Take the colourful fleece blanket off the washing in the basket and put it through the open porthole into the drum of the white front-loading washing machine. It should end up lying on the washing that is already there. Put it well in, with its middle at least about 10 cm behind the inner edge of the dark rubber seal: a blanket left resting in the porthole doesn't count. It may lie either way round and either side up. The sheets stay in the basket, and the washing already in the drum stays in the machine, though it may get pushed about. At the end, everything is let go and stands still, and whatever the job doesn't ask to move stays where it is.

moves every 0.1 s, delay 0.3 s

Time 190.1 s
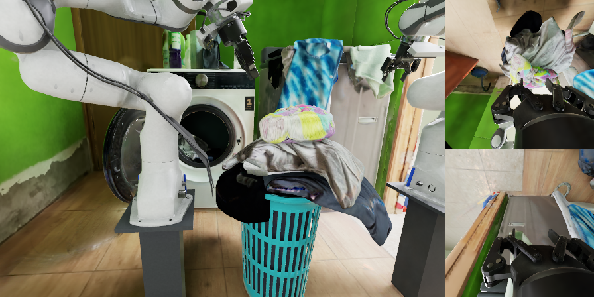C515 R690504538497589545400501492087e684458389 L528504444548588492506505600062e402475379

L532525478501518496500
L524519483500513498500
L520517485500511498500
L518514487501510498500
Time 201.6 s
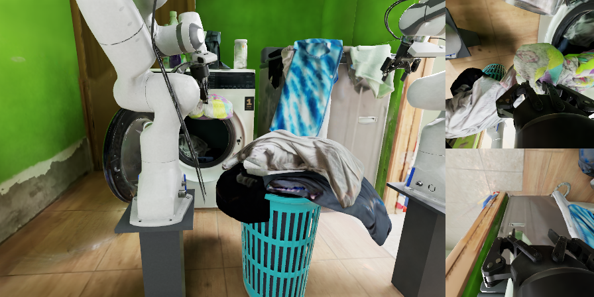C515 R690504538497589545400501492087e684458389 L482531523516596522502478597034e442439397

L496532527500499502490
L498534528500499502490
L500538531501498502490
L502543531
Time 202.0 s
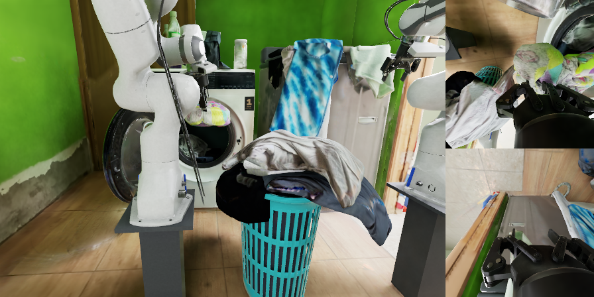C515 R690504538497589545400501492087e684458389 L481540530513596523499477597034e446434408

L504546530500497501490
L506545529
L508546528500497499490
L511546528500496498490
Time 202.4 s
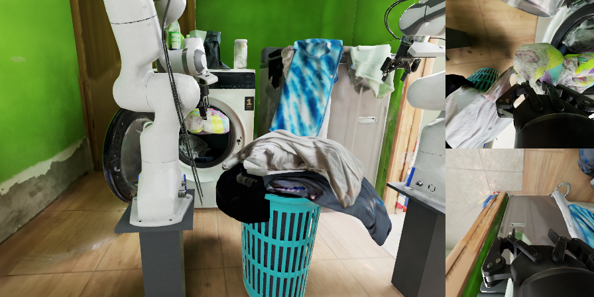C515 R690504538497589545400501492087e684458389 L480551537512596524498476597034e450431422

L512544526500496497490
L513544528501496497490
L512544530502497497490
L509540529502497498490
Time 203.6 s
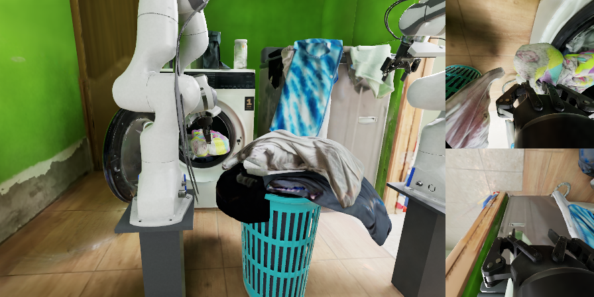C515 R690504538497589545400501492087e684458389 L482582561512593534481469593034e462439468

L491503543509493496490
L493503545509493495490
L496502547510493494490
L499502543509494494490
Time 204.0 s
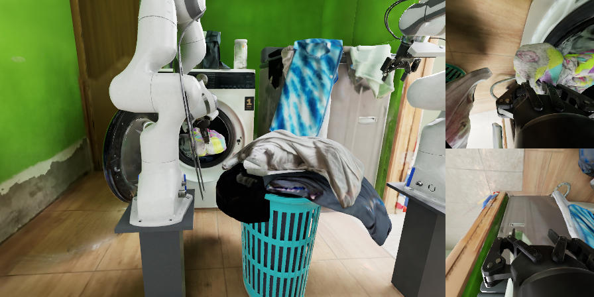C515 R690504538497589545400501492087e684458389 L478583573512590543473462588034e457445478

L503504546509495493490
L507506549510496492490
L508506545509496492490
L512508547509496491490
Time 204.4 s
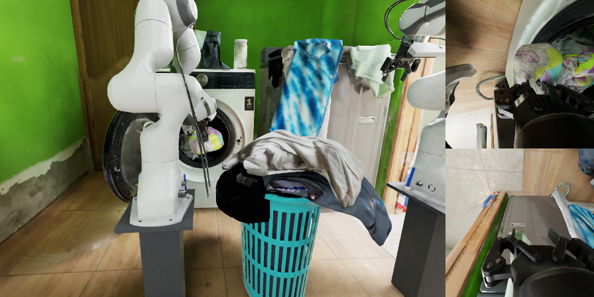C515 R690504538497589545400501492087e684458389 L476583585514585551464457583034e449451486

L515509548509496490490
L516508544509497491490
L519509545509497490490
L520510547509498490490e485546527
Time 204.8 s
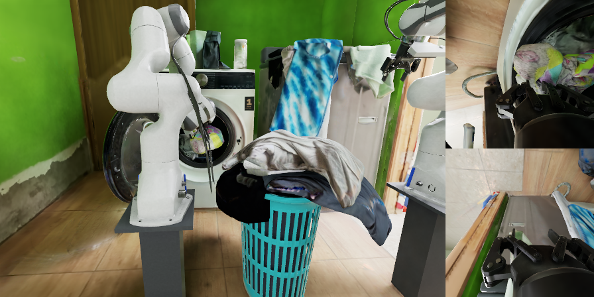C515 R690504538497589545400501492087e684458389 L478585597518580557459453578034e442460493

L519509543508498491490e489543523
L520511544508499491490
L521512545509499491490
L521511542508499492490
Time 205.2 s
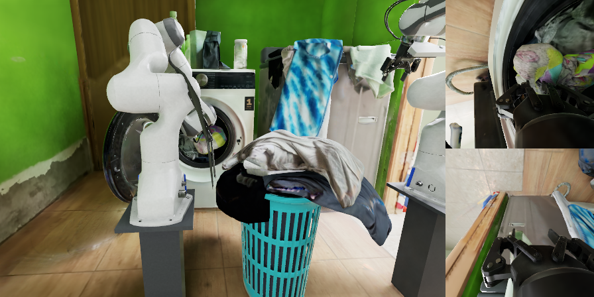C515 R690504538497589545400501492087e684458389 L483588609524574563454451574034e437471500

L521510540508499492490e497547518
L517511538507499493490
L513510535507499494490
L510510532506499496490
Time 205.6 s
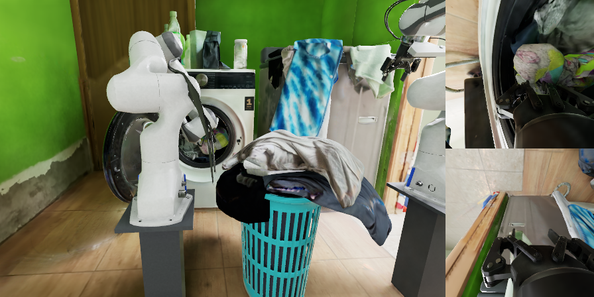C515 R690504538497589545400501492087e684458389 L488591619530568567452450572034e435481505

L506507525505498497490
L505508522504498497490
L505508519503499498490
L504508519503499498490
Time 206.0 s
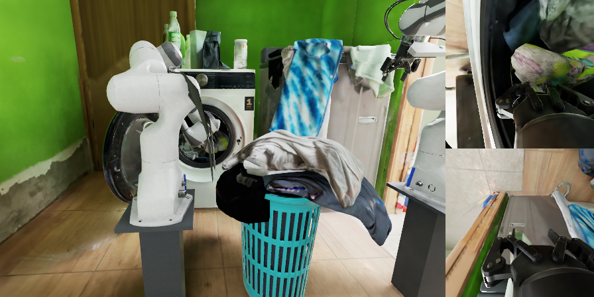C515 R690504538497589545400501492087e684458389 L492593626533564569450449570034e435489508

L503509519503499498490
L503509519503499498490
L504510518503499498490
L503510516
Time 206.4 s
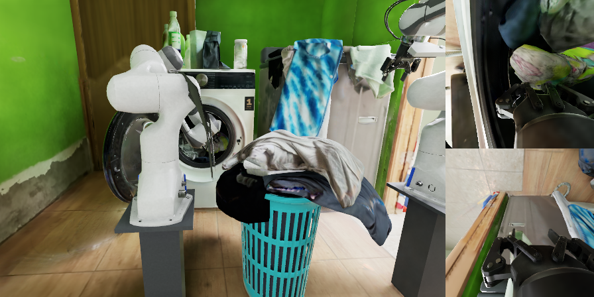C515 R690504538497589545400501492087e684458389 L494593628534562571449449569034e435493509

L502509513
L501508511
L500507510
L499507509
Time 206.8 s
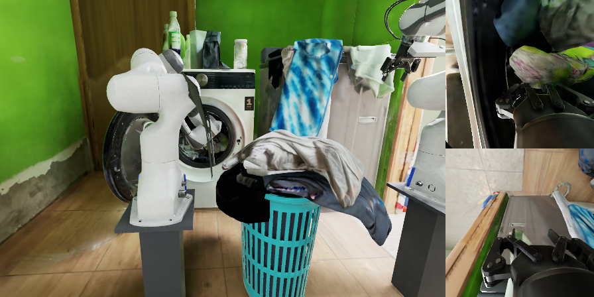C515 R690504538497589545400501492087e684458389 L495594631535561572448449569033e436496510

L499507508
L499507507
L500507507
L500507507
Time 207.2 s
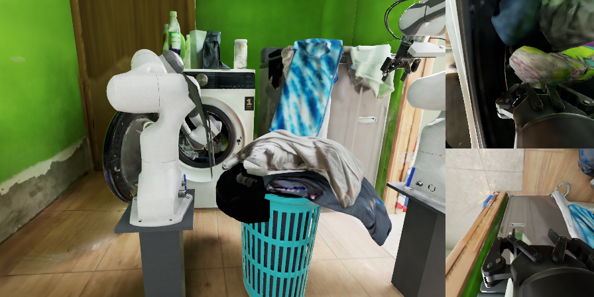C515 R690504538497589545400501492087e684458389 L495594631535560572448449568033e436497510

L500507507
L499507506
L499506506
L499506505
L499506505
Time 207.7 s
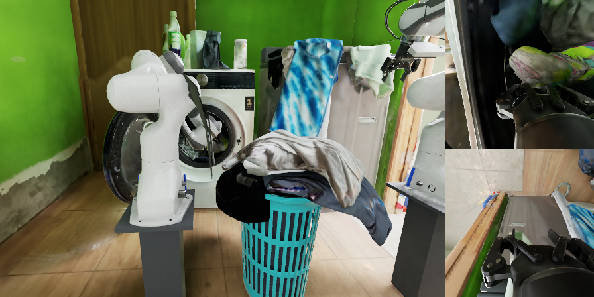C515 R690504538497589545400501492087e684458389 L495594632535560572448448568033e436497510

L499506505
L499506504
L499506504
L498506504
L498506504
L498506504
L498506504
L498506504
L498506504500500500530
L498506504500500500530
L498506504500500500530
L500507502500501500523
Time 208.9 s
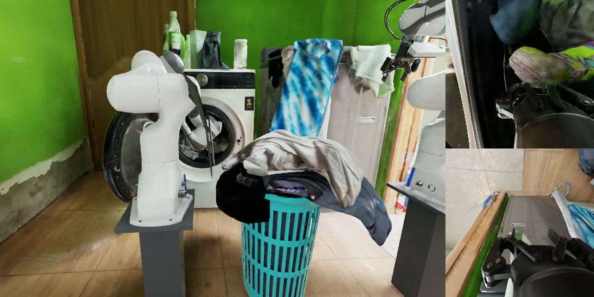C515 R690504538497589545400501492087e684458389 L495594632535560572448448568033e436498510

L502507499499501500514
L504507496499501500506
L506507494
L506506494
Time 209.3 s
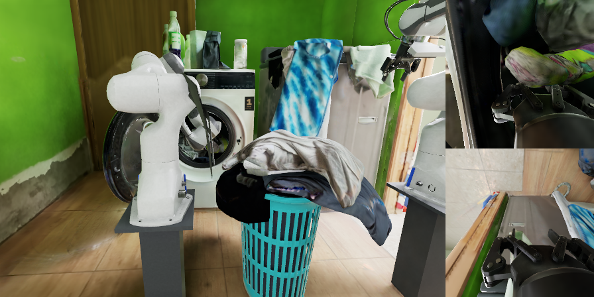C515 R690504538497589545400501492087e684458389 L493594635534559574447447566063e436499510

L506505494
L505504495
L505504495
L505503495
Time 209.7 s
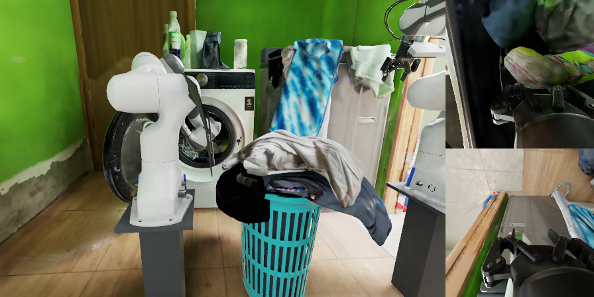C515 R690504538497589545400501492087e684458389 L493595634534559573448447567063e436499510

L504503496
L502495484498501500500
L501487473497502500500
L501481460495502500500
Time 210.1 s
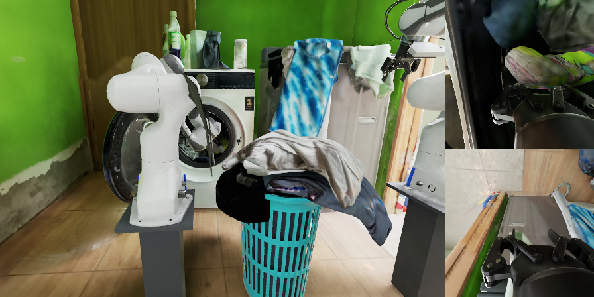C515 R690504538497589545400501492087e684458389 L494595634534559573448447567063e436499510

L499475450494502500500
L493472460495501501500
L491469458495500501500
L493470453494500501500
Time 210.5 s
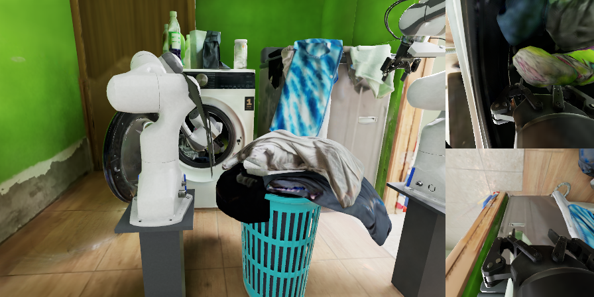C515 R690504538497589545400501492087e684458389 L498596627537561570450451571063e434496509

L494474457494500501500
L497475452493500501500
L499476447491501501500
L499479450492500501500
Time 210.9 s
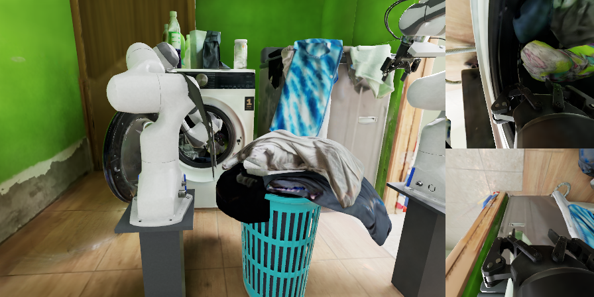C515 R690504538497589545400501492087e684458389 L498590618539564566452453574063e431487506

L497478449491500501500
L495477449491500502500
L494477453492500502500
L494476451492500502500
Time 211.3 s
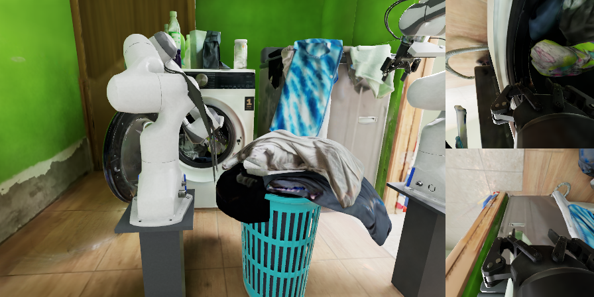C515 R690504538497589545400501492087e684458389 L502588606541568561454458578063e431479503

L495476450492500502500
L495477450492500502500e508449466
L491480462494499502500e509457471
L489481467495498503500
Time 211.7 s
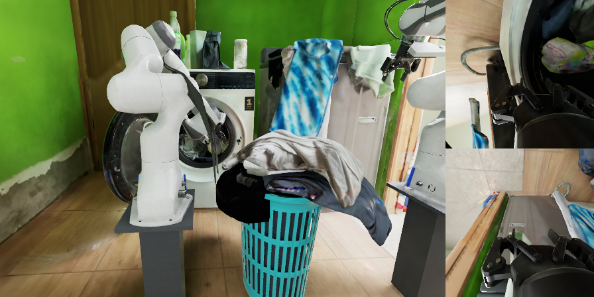C515 R690504538497589545400501492087e684458389 L505584594543572554457463583063e431470498

L487482471496498503500
L487483473497498503500
L488483476498498503500
L489483479498498503500
